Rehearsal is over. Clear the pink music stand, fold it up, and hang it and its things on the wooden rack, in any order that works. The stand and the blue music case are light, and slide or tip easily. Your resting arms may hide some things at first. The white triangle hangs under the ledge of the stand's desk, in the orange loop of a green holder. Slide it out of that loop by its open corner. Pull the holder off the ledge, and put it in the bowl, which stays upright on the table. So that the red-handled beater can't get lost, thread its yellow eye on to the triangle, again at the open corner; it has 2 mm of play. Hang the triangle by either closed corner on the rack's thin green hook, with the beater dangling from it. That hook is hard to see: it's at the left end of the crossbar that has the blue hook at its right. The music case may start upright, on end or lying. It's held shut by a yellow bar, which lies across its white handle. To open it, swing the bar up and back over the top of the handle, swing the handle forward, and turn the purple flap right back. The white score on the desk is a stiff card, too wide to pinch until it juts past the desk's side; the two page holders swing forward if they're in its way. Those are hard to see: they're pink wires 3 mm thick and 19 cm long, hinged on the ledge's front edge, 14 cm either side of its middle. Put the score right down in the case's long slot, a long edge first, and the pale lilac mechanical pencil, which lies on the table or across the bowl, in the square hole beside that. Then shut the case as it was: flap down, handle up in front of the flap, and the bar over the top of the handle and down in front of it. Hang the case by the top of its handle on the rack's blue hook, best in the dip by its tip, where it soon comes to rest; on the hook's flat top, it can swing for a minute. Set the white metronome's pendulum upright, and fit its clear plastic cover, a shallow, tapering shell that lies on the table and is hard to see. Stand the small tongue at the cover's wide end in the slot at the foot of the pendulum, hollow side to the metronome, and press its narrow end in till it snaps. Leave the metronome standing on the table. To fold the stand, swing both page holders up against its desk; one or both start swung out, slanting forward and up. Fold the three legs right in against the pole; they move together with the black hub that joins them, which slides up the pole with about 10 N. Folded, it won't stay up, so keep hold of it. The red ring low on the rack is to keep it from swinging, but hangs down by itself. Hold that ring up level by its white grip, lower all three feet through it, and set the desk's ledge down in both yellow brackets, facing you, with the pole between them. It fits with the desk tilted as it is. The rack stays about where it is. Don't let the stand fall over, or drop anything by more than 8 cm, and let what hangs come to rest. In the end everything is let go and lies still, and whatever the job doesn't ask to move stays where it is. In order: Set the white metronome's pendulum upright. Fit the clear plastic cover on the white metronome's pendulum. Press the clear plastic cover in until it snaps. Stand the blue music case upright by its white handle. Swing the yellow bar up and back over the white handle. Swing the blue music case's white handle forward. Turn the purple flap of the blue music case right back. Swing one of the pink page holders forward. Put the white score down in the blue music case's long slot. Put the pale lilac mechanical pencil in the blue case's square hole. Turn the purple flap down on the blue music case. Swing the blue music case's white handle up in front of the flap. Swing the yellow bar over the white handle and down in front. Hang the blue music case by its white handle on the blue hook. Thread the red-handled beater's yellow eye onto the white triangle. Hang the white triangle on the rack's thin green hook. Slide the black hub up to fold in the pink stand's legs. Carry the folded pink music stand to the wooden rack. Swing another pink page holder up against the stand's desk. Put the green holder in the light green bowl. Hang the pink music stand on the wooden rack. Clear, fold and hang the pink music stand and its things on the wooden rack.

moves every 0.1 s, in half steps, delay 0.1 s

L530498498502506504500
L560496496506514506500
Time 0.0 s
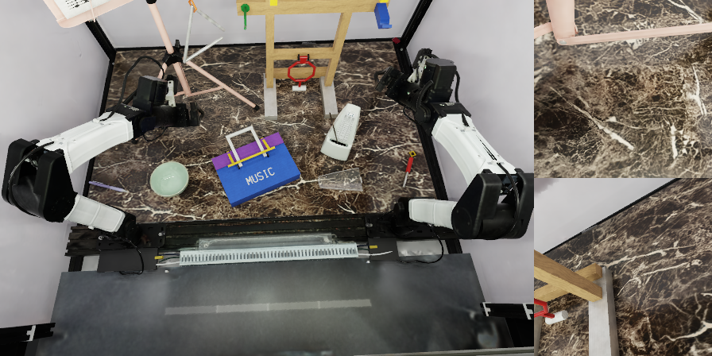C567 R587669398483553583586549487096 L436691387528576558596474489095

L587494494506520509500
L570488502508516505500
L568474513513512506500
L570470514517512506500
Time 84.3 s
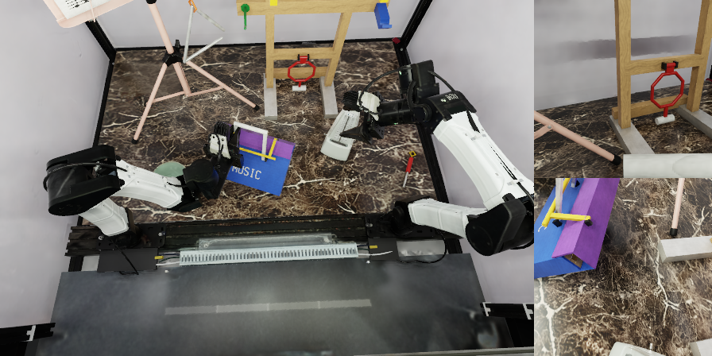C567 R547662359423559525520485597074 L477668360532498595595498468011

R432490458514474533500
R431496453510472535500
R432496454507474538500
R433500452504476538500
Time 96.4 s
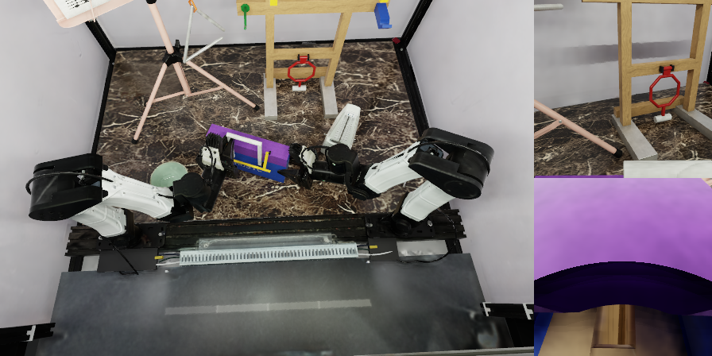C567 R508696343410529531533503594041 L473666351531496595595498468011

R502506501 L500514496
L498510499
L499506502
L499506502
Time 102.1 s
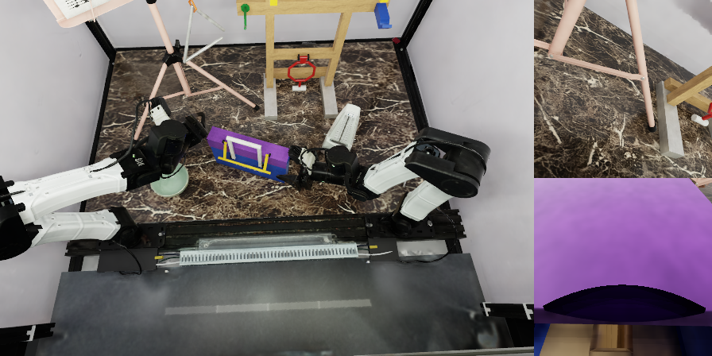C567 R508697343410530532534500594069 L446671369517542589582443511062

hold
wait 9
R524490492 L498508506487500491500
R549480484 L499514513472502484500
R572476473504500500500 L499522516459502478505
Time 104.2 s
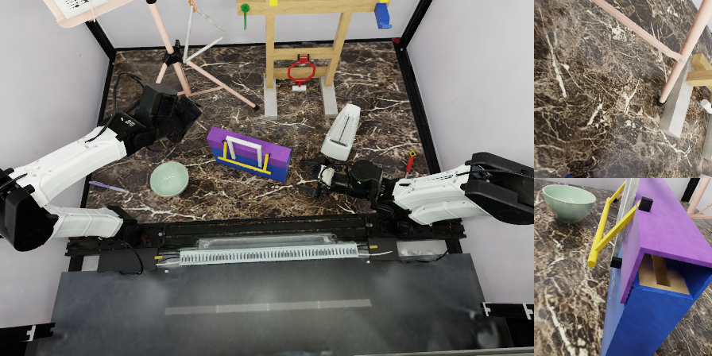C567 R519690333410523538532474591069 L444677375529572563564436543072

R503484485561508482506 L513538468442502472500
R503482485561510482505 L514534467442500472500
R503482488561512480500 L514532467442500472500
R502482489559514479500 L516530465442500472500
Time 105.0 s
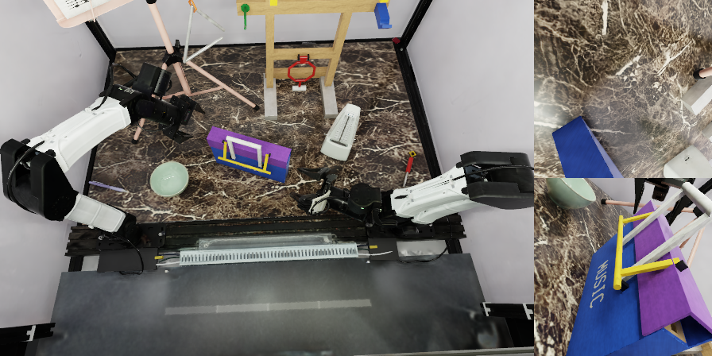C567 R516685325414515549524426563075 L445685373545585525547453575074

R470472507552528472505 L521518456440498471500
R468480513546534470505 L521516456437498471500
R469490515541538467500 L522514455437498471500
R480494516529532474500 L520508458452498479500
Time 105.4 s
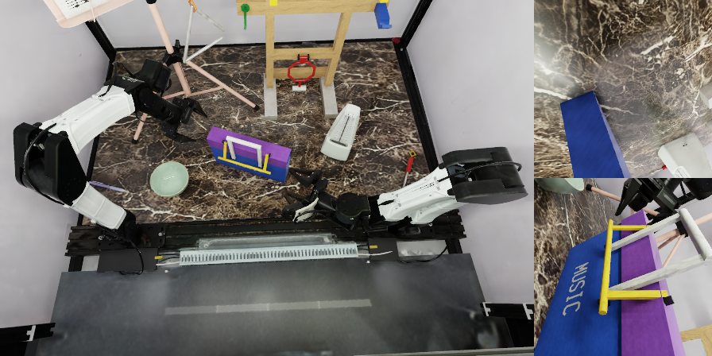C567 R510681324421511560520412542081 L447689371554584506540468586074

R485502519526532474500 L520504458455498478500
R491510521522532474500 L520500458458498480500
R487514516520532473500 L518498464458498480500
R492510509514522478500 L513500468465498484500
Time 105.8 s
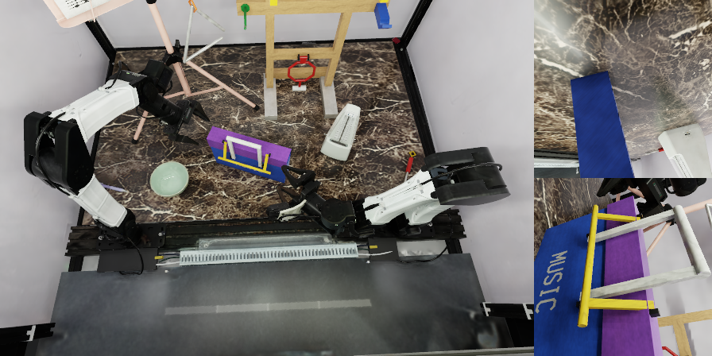C567 R506679327431510572517406530081 L449690368561579493536481591074

R496508509513520480500 L513500468467498486500
R500510512513520480500 L513496468467498486500
R492514512514522478500 L515496469465498484500
R488514511514522478500 L513498468465498484500
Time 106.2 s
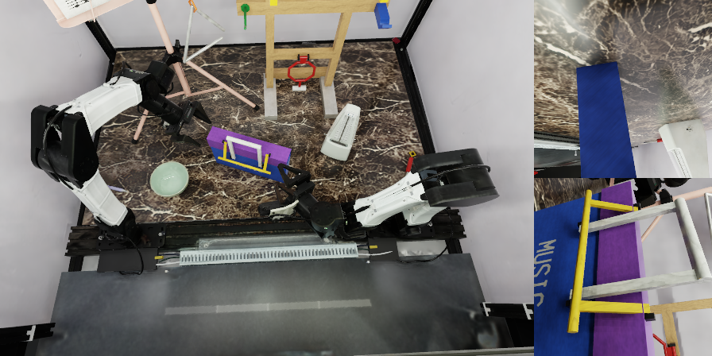C567 R504679329439510579515404523081 L450691367564575485535489593074

R492514509513520480500 L512498467467498486500
R497510505509514482500 L510494470473498487500
R503510502507510485500 L509492475479498491500
R504510498506506487500 L508490477484500492500
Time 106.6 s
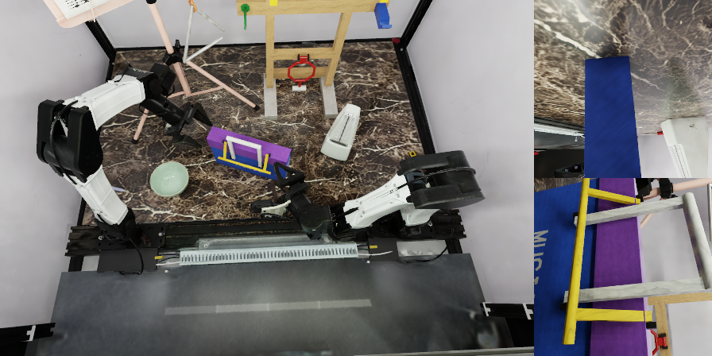C567 R502679330446509584512402518081 L451692366567571479534496594074

R502510497505502489500 L507490478485500493500
R500510496505502489500 L507492478485500493500
R500510496504500491500 L506494480487500494500
R499508497502500494500 L504496486491500496500
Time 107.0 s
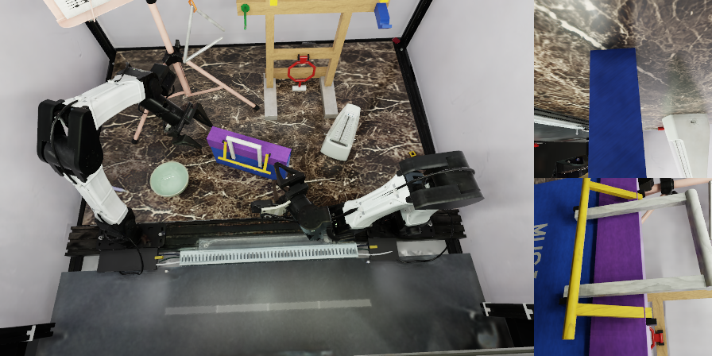C567 R503680330448509585510402516081 L451691365568569477533499594074

R500504500 L503500492494500498500
L500502496
hold
hold
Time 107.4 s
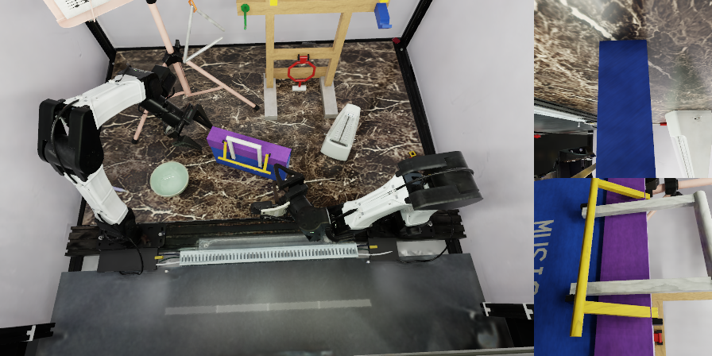C567 R503681330448510585507401516081 L452691363569567474533502594074

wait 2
L510512495
L522522492
L529530488
L532534487
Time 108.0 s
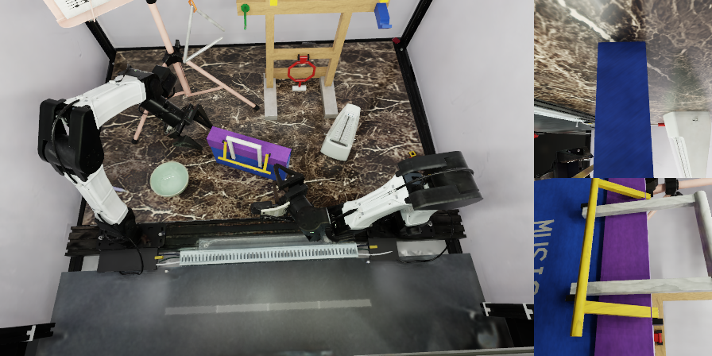C567 R503681330448510585507401516081 L452692363570567475532502595074

L530530491
L518522498
L516520498
L514522497
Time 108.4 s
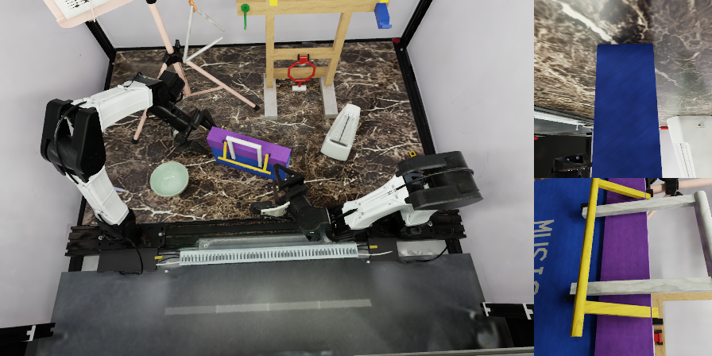C567 R503681330448510585507401516081 L456695362569567474533502595074

L516522494
L517524492
L517524492
L513522494
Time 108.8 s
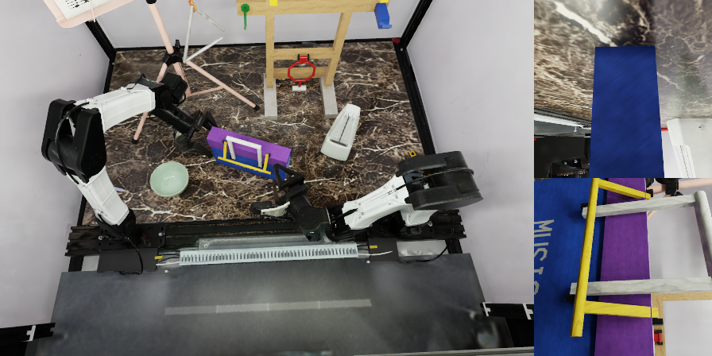C567 R503681330448510585507401516081 L458696361570567474532503595074

L510518495
L505514496
L503512495
L503512495
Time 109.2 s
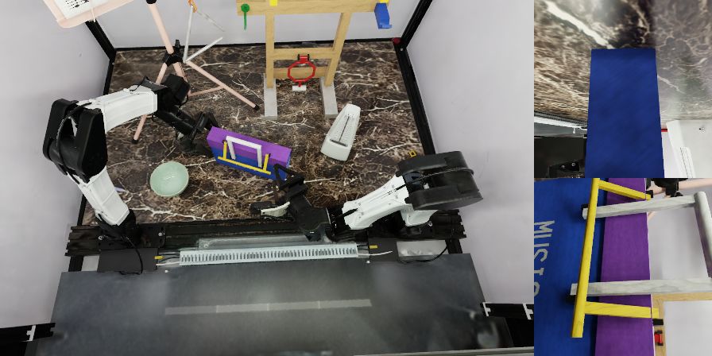C567 R503681330448510585507402516081 L459697361570567475532503595074

L502512494501500503460
L502510497501500503460
L501506498502500501460
L499504502502500501460
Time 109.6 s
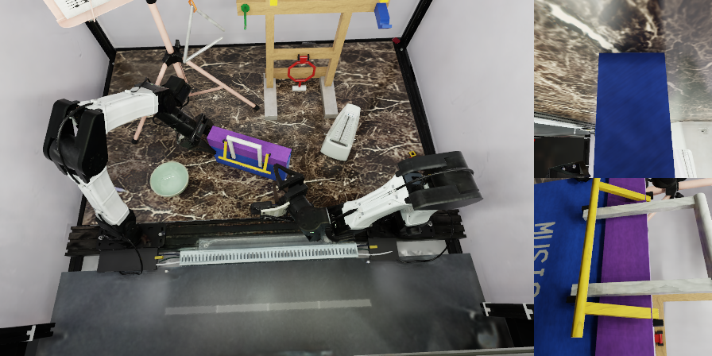C567 R503681330448510585507402516081 L459698360570567474532503595041

L499504502502500501460
L499504502502500501460
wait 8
R495500508
R489500517
R484502525
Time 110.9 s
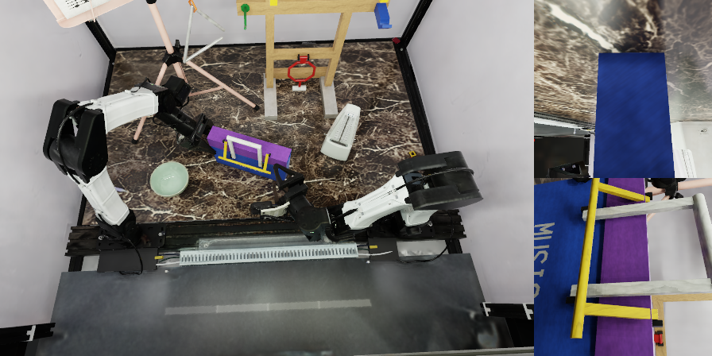C567 R502680330448510585508402516081 L459698360570567474532503595041

R482506531
R481512533500496496500
R479518529503494492500
R477520528503494492500
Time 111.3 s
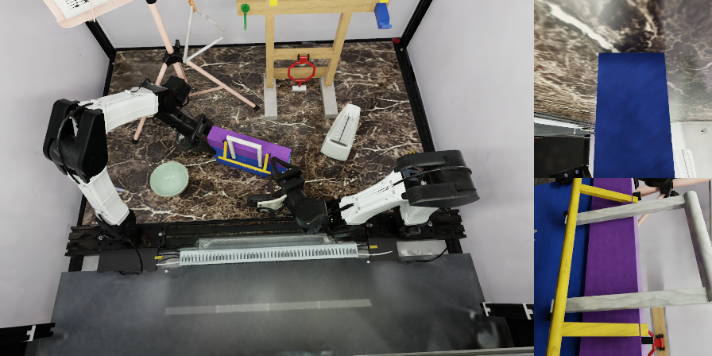C567 R500679334448509585511402517081 L459698360570567474532503595041

R475516527502494494500
R479512517500494496500
R487512509502496494500
R492498505502496494500
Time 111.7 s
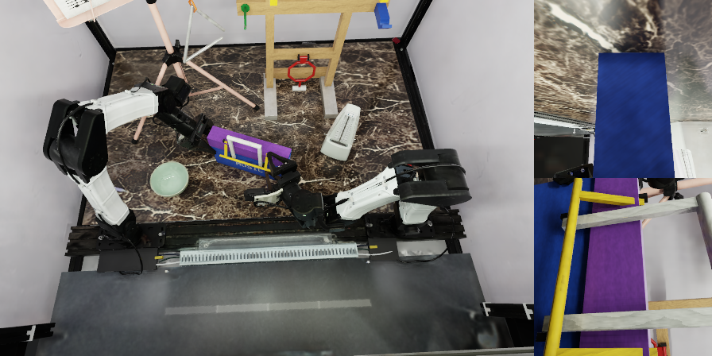C567 R498680338447509584511402518081 L459698360570567474532503595041

R493482503499498494500
R491474496496498495493
R490468486494500498493
R489466474491500503479
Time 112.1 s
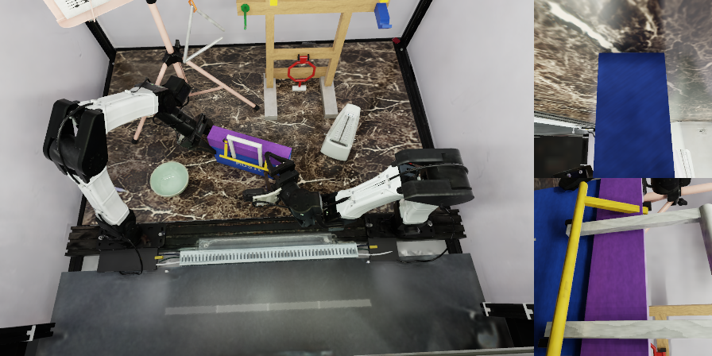C567 R497680338446512583507402519078 L460698360570567475531503595041

R490460465490502508483 L497504498
R492452461486504515467 L495504497
R497448467482508517477 L495504497
R508452484471510515473 L496504495
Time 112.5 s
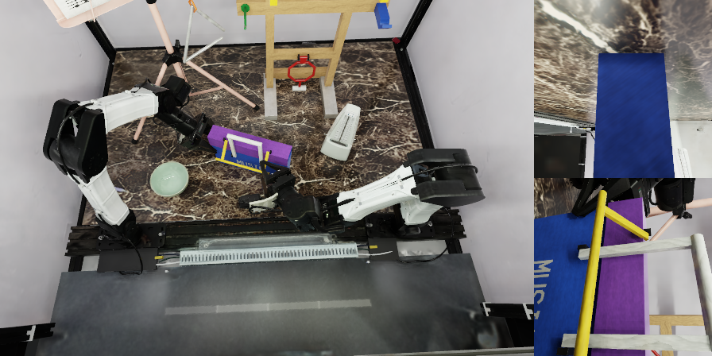C567 R493676331442516580507404525046 L460698361571566475530503595041

R515462495465510510486 L497504498
R520478499458506506483 L497504498
R519492500452502505491 L496504500
R518508505448498502493 L496504500
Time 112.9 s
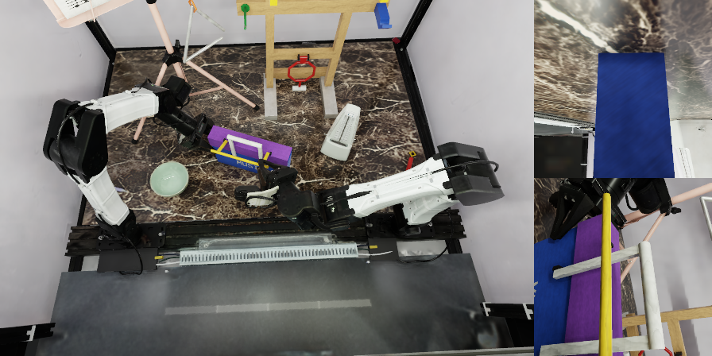C567 R493665330442522579521411540021 L460698361570566475531502595041

R516514508446496503500 L496504500
R517518514444496502500 L496504500
R515516510443496504500 L494502501
R514512511444494506500 L494504501
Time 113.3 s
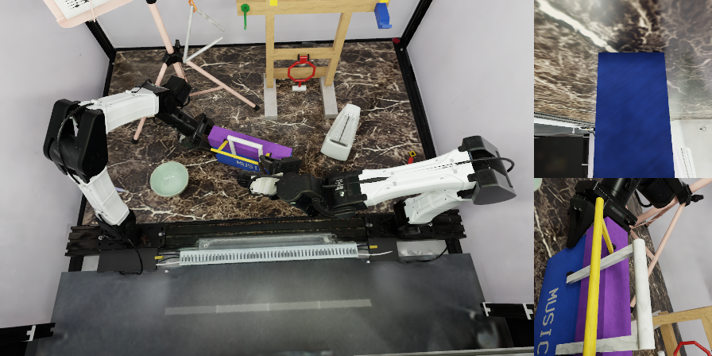C567 R494662332440537571526425561017 L460698361570566475532502595041

R516510513444494506500 L494504501
R515514507458494502500 L494504501
R509514497472496499500 L494502501
R506518487484494495500 L494504501
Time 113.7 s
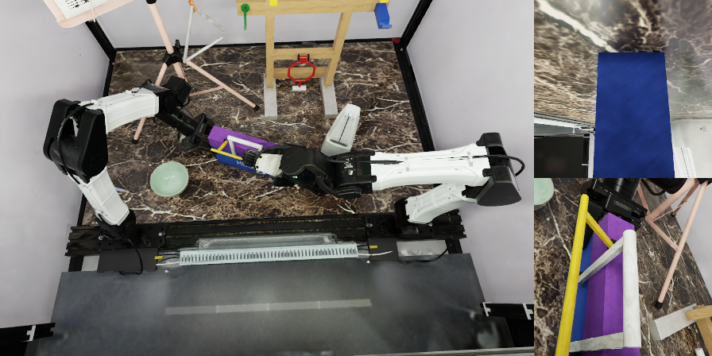C567 R496661336437548561531443576017 L460698361570566475532502595041

R505520489493496493500 L494504501
R504514493496498495500 L494504501
R503510495 L494504501
R504508498 L494504501
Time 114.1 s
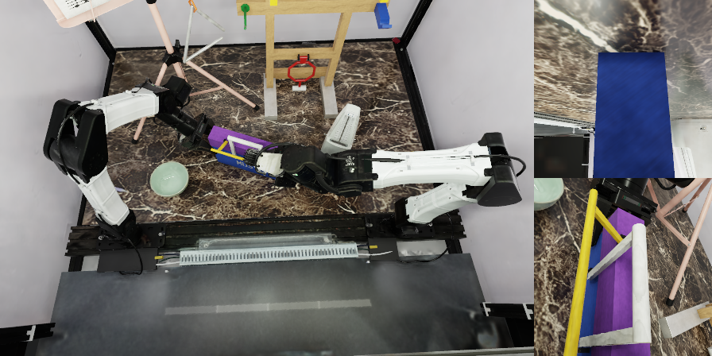C567 R496662335437551558529447579017 L460698361570566475532502595041

R503506499 L496502500
L496502500
hold
hold
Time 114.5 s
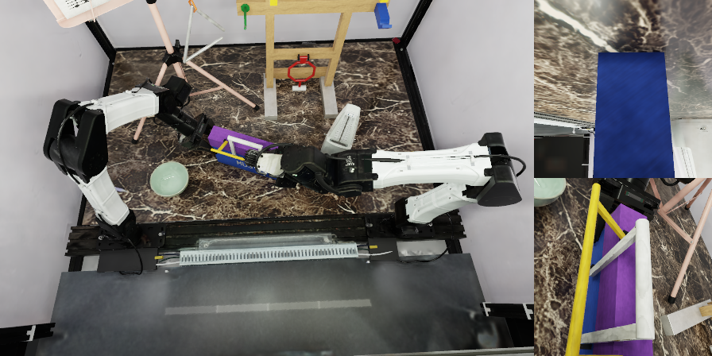C567 R496663334437552557529447580017 L460698361570566475532502595041

hold
R503494509486498503500
R505488518470498509500
R509484527458498513500
R510478533450498518500
R509482527446496520500
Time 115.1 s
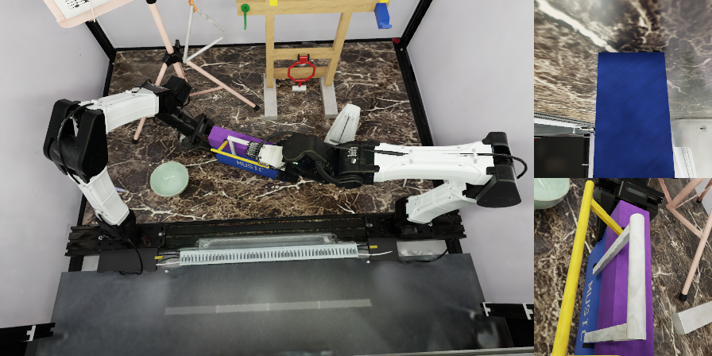C567 R497662338436557551530458585017 L460698361570566475532502595041

R507490519445492519500
R506496516443492518500
R505496515442490520500
R503500514444490521500
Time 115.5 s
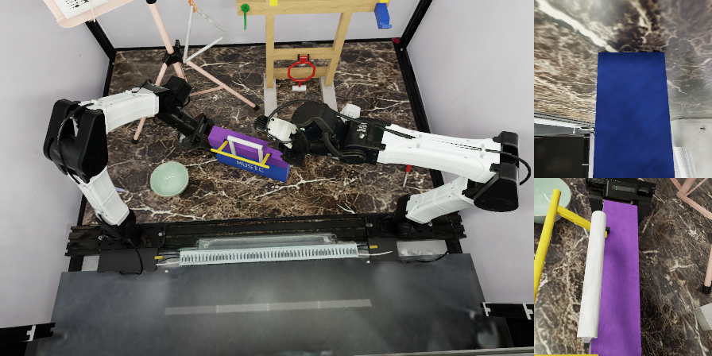C567 R500661344431562538535482592017 L460698360570566475532502595041

R501508513444490521500
R500516512442490520500
R498522511440488519500
R493518503455488514500
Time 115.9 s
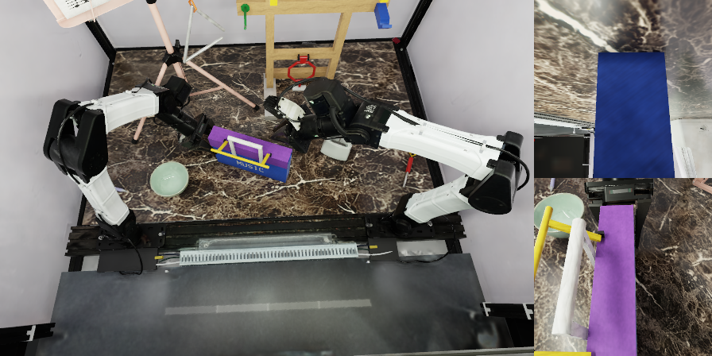C567 R502661349425562522535510593017 L460698360570566475532502595041

R490510493470490509500
R488500485484490506500
R489498488492492505500
R507488490493494503504
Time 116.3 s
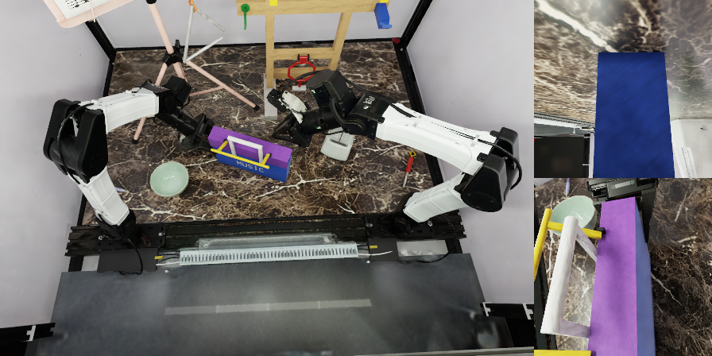C567 R502662350422561512533524591017 L460698360570566475532502595041

R524480492496496502500
R540468490497496501511
R551456490499496502508
R540460493502498501505
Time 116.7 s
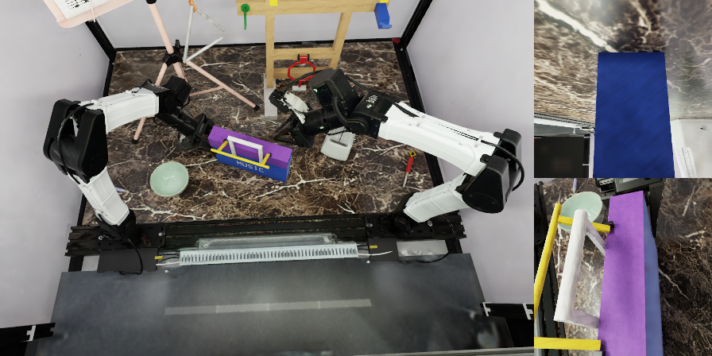C567 R505661349422562509532527591025 L460698360570566475532502595041

R526472493
R484486485516492498500
R452490479528488497500
R433488478535490497500
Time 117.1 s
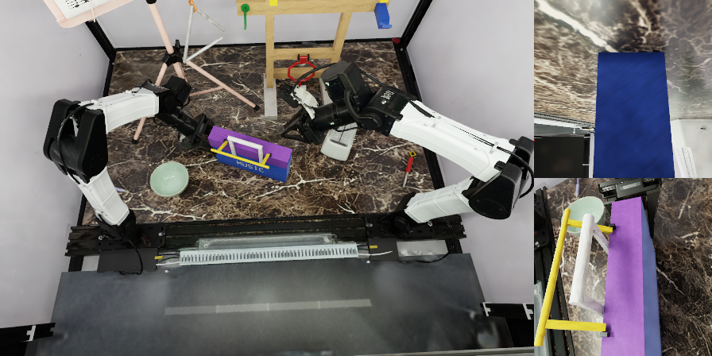C567 R508656348422561510532526591027 L460698360570566475532502595041

R425490483537494498500
R436494499533502497500
R456494512527506498500
R466498516523508498500
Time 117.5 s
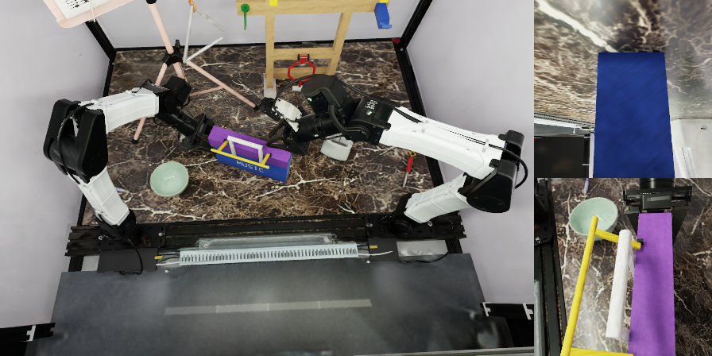C567 R498656342422562513527514595027 L460698360570566475532502595041

R471502515520508499500
R472508510517508496500
R471510508514506497500
R473506509511506498500
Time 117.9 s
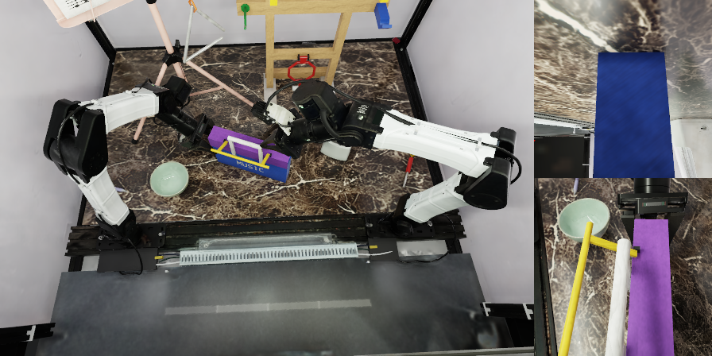C567 R495657342424563518529507595027 L460698360570566475532502595041

R475504510512506500500
R475502510512506500500
R476504508509506501500
R478502508507506500500
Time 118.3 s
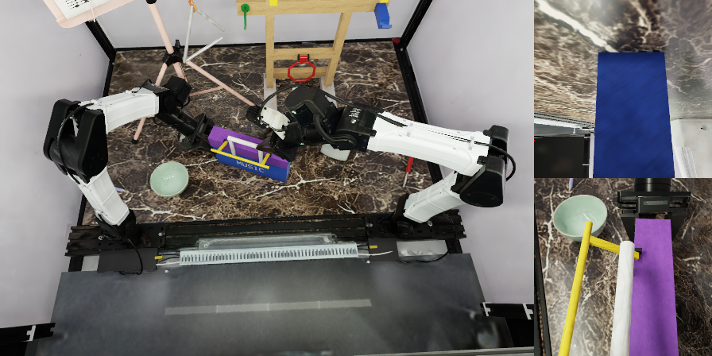C567 R493659341426564521530504595027 L460698360570566475532502595041

R485498509506506502500
R487494509505504503500
R490494508505504503500
R490494508505502503500
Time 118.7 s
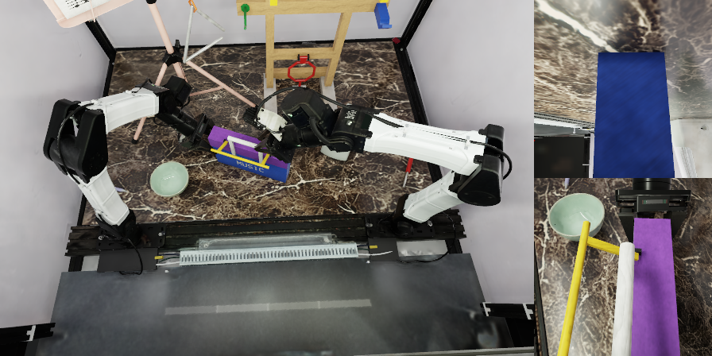C567 R492660341427565522531503595027 L460698360570566475532502595041

R490494508505502503500
R490494505505502503500
R491496503
R494498501
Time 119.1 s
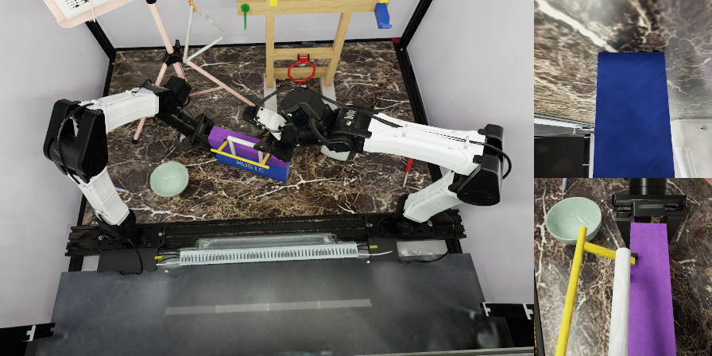C567 R491659342426563524532502595027 L460698360570566475532502595041

hold
hold
hold
hold
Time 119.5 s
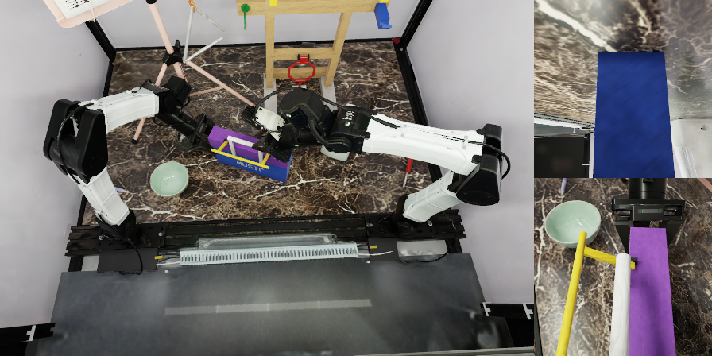C567 R490659342426563525532501595027 L460698360570566475532502595041

R503486495514500500500
R505472489529498500500
R506468480542498498500
R512466474550498497500
R521476475555500493500
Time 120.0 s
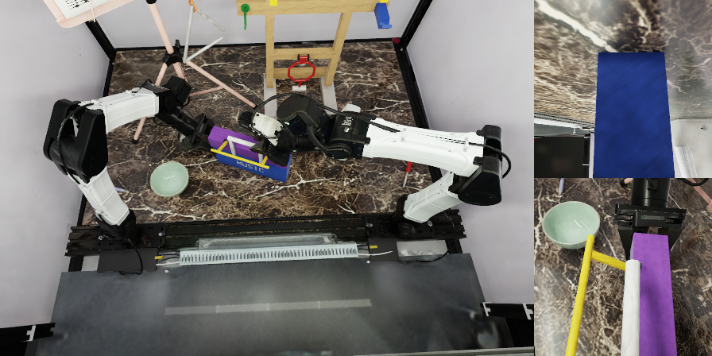C567 R489657339426560530531491595027 L460698360570566475532502595041

R527494477555504488500
R531514477554506483505
R531522477554508480505
R537522476555510478505
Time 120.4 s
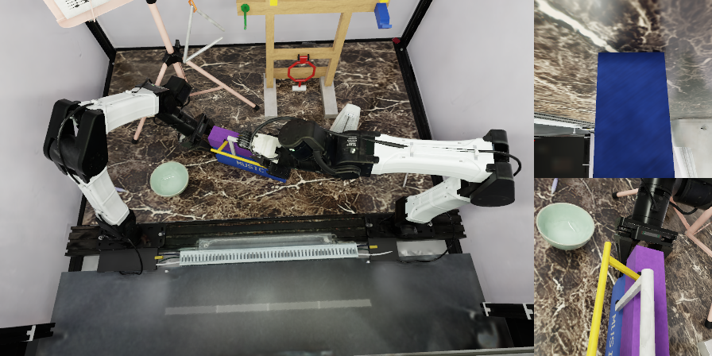C567 R490655333427554542528467590030 L460698360570566475532502595041

R540518476555512481500
R543518478557514482500
R545518479555514481500
R539512494542514487500
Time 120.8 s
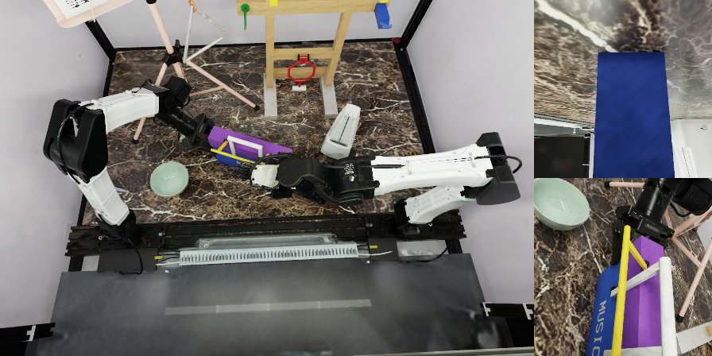C567 R492659325432549555524444579032 L460698360570566475532502595041

R539510502539516487500
R539514506536516488500
R538520501536514485500
R533522500528510487500
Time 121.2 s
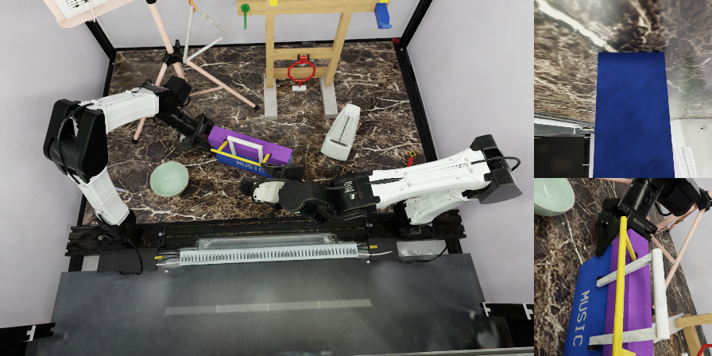C567 R495659322436541565524430568032 L460698360570566475532502595041

R531522508523512486500
R530526512521512485500
R528532511523512484500
R528540508524512482500
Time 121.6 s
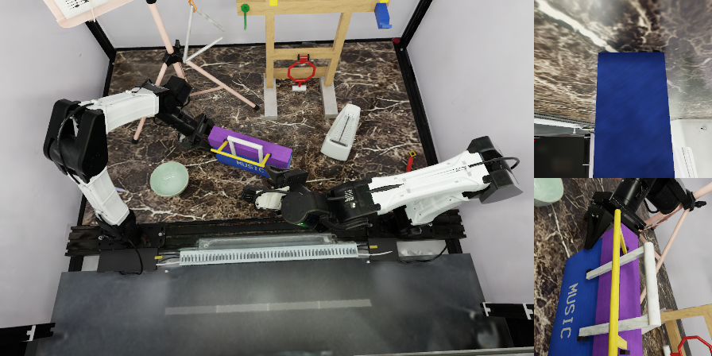C567 R497659321439536571524424560032 L460698360570566475532502595041

R528544508523512479500
R527538510521510483500
R525528509516508486500
R522524510512506489500
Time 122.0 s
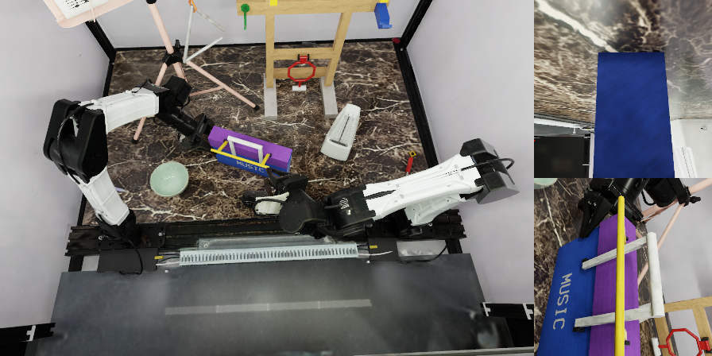C567 R498662321443533575522418553032 L460698360570566475532502595041

R519520507509506489500
R519522507508504488500
R519522507508504488500
R516522505505504489500
